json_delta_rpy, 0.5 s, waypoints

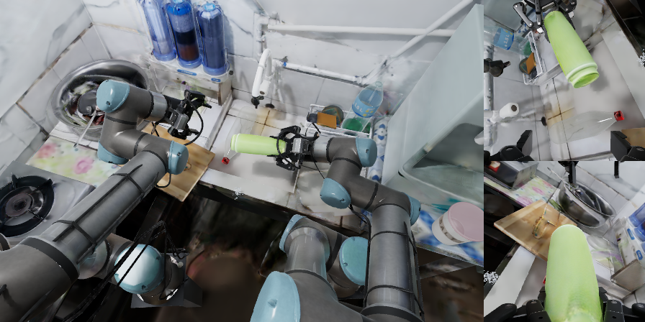R 368 -89 214, 45 69 -57, 86 -17 48, 55. L 432 131 287, 33 -61 -72, -58 47 -67, 88. Camera -136 36 986, 51 -3 -86, -4 -100 1

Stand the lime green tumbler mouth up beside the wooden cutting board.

{"right": {"rotation": {"roll": 0.1, "pitch": 0.0, "yaw": 0.0}, "grip": 0.17}, "left": {"position": {"x": -48.1, "y": -61.5, "z": -37.3}, "rotation": {"roll": -20.3, "pitch": 21.7, "yaw": 2.5}}}
